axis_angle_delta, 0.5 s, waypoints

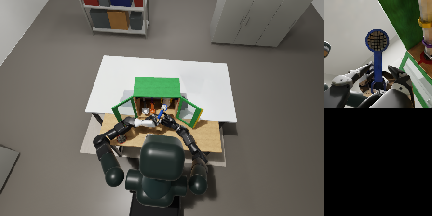R 443 -4 252, -8 56 83, 72 61 -34, 34, tips 21 68 204, 17 121 202, 3 69 135, -20 76 137, -43 84 138. L 424 19 254, 68 -73 -6, -69 -67 28, 16, tips 7 92 184, 9 131 179, 20 97 133, 42 104 129, 65 111 125. Camera -82 -16 1277, 49 2 -87, 9 -100 2

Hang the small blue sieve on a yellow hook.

right position: 0.0 1.7 1.9; rotation: 0.26 -0.76 0.59 3.5; gripper: 3.0; thumb: 0.0 0.1 0.0; little: 0.0 0.0 0.0
left position: 0.0 0.0 0.0; rotation: -0.98 0.12 0.14 0.1; gripper: 0.0; thumb: 0.0 0.0 0.0; little: 0.0 0.0 0.0
